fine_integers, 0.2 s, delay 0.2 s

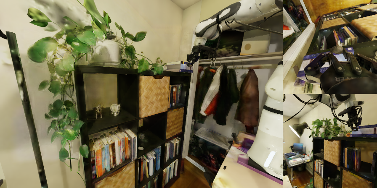R 531 -264 65, 35 -7 -93, 28 96 3, 40. Camera 66 683 -46, 77 -61 -19, -61 -79 2
53091,-26354,6464,3935,27507,-359,4002

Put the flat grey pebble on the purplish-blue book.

55226,-33019,15468,3402,27180,-1273,0
